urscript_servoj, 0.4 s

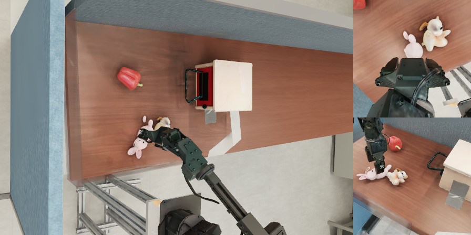R joints 22 9 32 0 45 48, 261 105 52, 2 0 -100, -45 -89 -1, 53. Camera 356 493 762, -5 -55 -83, 1 -83 55
servoj([0.3766, 0.1560, 0.5663, 0.0084, 0.7914, 0.8358])
rq_move(0)

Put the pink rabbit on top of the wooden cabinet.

servoj([0.3784, 0.2161, 0.5916, 0.0139, 0.7043, 0.8378])
